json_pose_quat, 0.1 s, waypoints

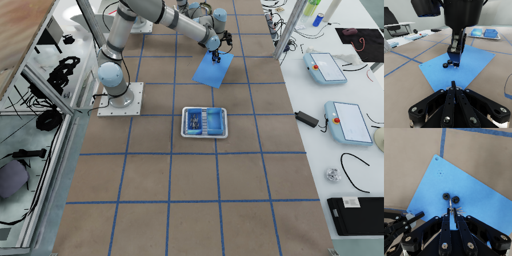R 576 -47 24, -1 0 -100, 12 -99 0, 14. L 554 42 16, 36 -75 -56, -90 -43 0, 0. Camera 419 -1112 993, 0 48 -88, 100 -1 0
{"right": {"position": [0.576, -0.047, 0.024], "rotation": [0.002, 0.998, 0.062, -0.003], "gripper": 0.014}, "left": {"position": [0.554, 0.042, 0.016], "rotation": [0.252, 0.745, -0.472, 0.398], "gripper": 0.000}}

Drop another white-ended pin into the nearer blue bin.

{"right": {"rotation": [0.002, 0.998, 0.062, -0.002], "gripper": 0.000}, "left": {"rotation": [0.253, 0.747, -0.473, 0.394]}}
